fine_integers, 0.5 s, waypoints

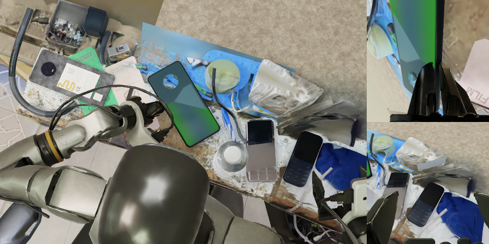R 165 -270 168, 74 34 -57, 41 -91 -2, 82. L 217 85 23, 50 -49 -71, -50 50 -70, 5. Camera 27 -23 983, 18 5 -98, 30 -96 0
16469,-27019,16807,-25612,-5292,-13278,8180,21665,8453,2303,-10236,24520,-10071,512

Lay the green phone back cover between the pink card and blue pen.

16468,-27028,16815,-25619,-5299,-13281,8180,21515,8425,2191,-10308,24585,-10078,0
